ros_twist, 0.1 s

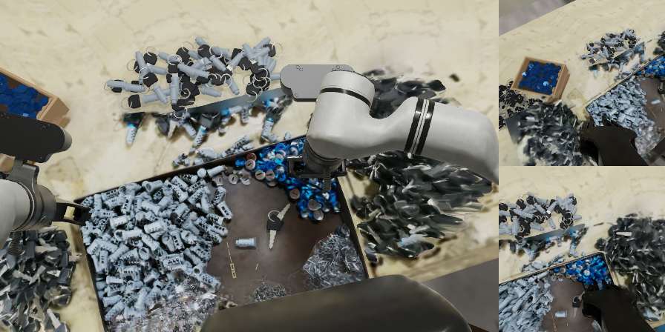R 301 -100 45, 0 0 -100, -20 -98 0, 15. L 319 264 108, 13 -7 -99, -48 -88 0, 24. Camera 118 43 1016, 22 -5 -97, -22 -98 0

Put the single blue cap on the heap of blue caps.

right_twist: {linear: {x: 0.010, y: -0.023, z: -0.013}, angular: {x: 0.00, y: 0.00, z: 0.00}}
right_gripper: {position: 0.000}
left_twist: {linear: {x: 0.000, y: 0.000, z: 0.000}, angular: {x: 0.00, y: 0.00, z: 0.00}}
left_gripper: {position: 0.023}
